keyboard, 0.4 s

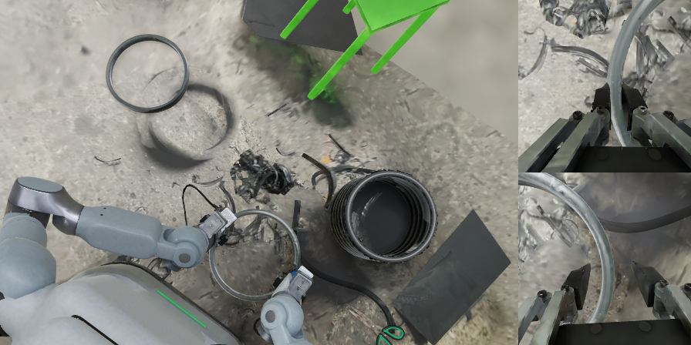R 93 1457 -99, 15 97 21, 81 0 -58, 50. L -100 1467 63, 25 94 23, 68 0 -73, 12. Camera 1563, 0 99 14, 100 0 0

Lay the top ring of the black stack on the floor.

R> d40 r70 w18 i1 e5 l1 z5 L> a38 w50 q3 x12
